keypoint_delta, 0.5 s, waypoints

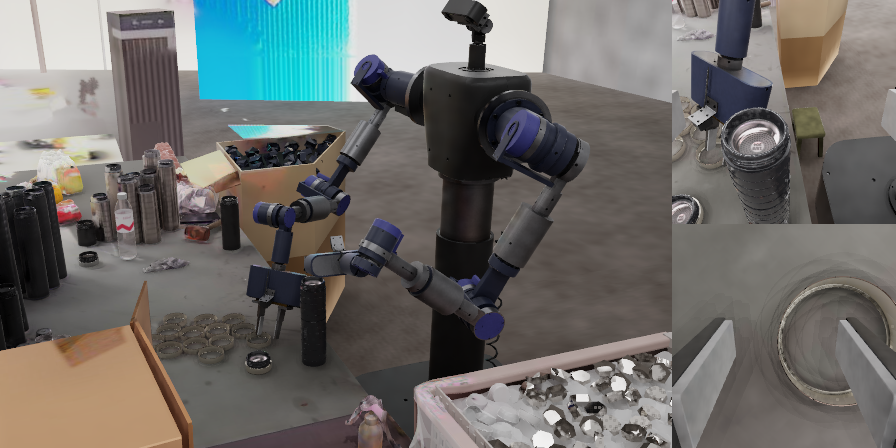R -180 935 1728, -17 93 -34, -90 -1 43, 46. L -15 671 1592, -24 34 91, 97 0 25, 87. Camera 974, 0 34 94, 100 0 0

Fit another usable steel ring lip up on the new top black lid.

R498515495504501499496500502 L500500500496500499504500501
